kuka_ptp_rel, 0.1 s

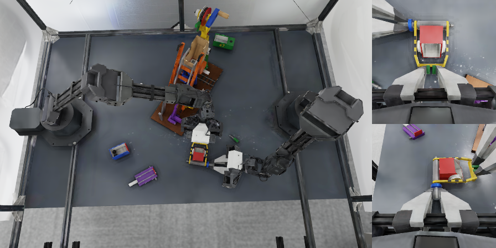R joints 47 26 43 71 -54 -22, -184 -102 20, 15 86 -49, 98 -18 0, 9. L joints 0 46 -25 -25 76 108, -85 -62 26, -45 7 -89, 16 99 -1, 18. Camera -319 -13 968, 30 1 -95, -2 -100 -1

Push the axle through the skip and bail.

R: PTP_REL {A1 -0.02, A2 0.05, A3 0.00, A4 -0.05, A5 -0.02, A6 0.11}
R: GRIP(0.0)
L: PTP_REL {A1 0.00, A2 0.00, A3 0.00, A4 0.00, A5 0.07, A6 0.08}
L: GRIP(0.0)
